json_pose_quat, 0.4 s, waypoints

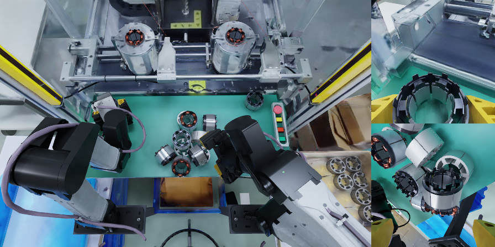R 171 -69 342, 28 47 -84, -73 -46 -50, 73. L 358 262 250, 84 40 -38, 43 -90 -1, 60. Camera 45 -3 944, 34 1 -94, -1 -100 -1
{"right": {"position": [0.171, -0.069, 0.342], "rotation": [0.285, -0.854, 0.435, -0.020], "gripper": 0.073}, "left": {"position": [0.358, 0.262, 0.250], "rotation": [0.125, -0.810, -0.179, -0.544], "gripper": 0.060}}

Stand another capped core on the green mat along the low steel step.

{"right": {"rotation": [0.283, -0.855, 0.434, -0.022], "gripper": 0.074}, "left": {"position": [0.360, 0.262, 0.254], "rotation": [0.119, -0.806, -0.182, -0.551], "gripper": 0.020}}
